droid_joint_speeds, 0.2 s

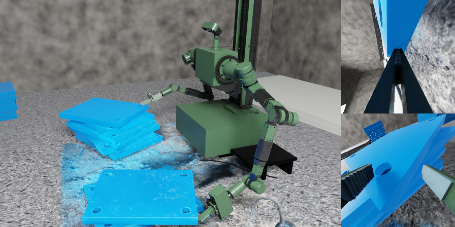R joints 70 -81 -74 -126 26 40 7, 397 -394 245, 93 1 -37, -11 -94 -31, 86. L joints 28 15 49 -78 68 54 -89, 445 775 85, 91 19 -37, -36 -6 -93, 0. Camera 938 1742 965, -32 -88 -34, -94 34 0

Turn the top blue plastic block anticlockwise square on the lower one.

[0.00, 0.00, 0.00, 0.00, 0.00, 0.00, 0.00, 0.00, -0.03, -0.02, 0.01, -0.07, -0.07, -0.06, 0.08, 0.52]
